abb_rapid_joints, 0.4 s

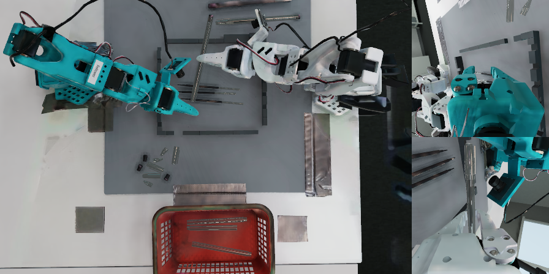R joints 11 -16 79 -40 3, 34 8 67, 13 91 -40, 6 39 92, 8. L joints 25 -48 78 11 7, -63 29 59, -23 -70 -67, 12 67 -74, 23. Camera -117 -19 865, 1 2 -100, 5 -100 -2
T_ROB_R: MoveAbsJ [11.3,-15.5,78.8,-40.0,2.6], vmax, fine, tool0;
T_ROB_R: g_MoveTo 8.3;
T_ROB_L: MoveAbsJ [24.7,-48.3,78.3,11.2,6.6], vmax, fine, tool0;
T_ROB_L: g_MoveTo 23.2;

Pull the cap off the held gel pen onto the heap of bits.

T_ROB_R: MoveAbsJ [11.4,-15.2,78.6,-41.0,2.8], vmax, fine, tool0;
T_ROB_R: g_MoveTo 0.0;
T_ROB_L: MoveAbsJ [19.5,-47.3,78.1,10.3,3.6], vmax, fine, tool0;
T_ROB_L: g_MoveTo 23.4;
